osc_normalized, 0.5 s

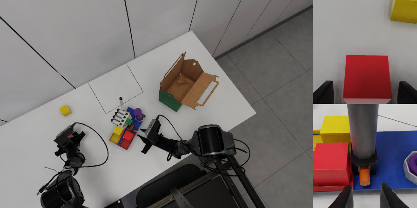R 261 4 68, 74 46 -49, 53 -85 0, 24. L 446 339 39, 77 14 -63, 17 -98 0, 58. Camera 79 19 1038, 27 -16 -95, -51 -86 0

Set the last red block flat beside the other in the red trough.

[0.000, 0.000, 0.000, 0.000, 0.000, 0.000, 0.53, 0.073, 0.012, -0.060, 0.000, 0.000, 0.000, -0.16]
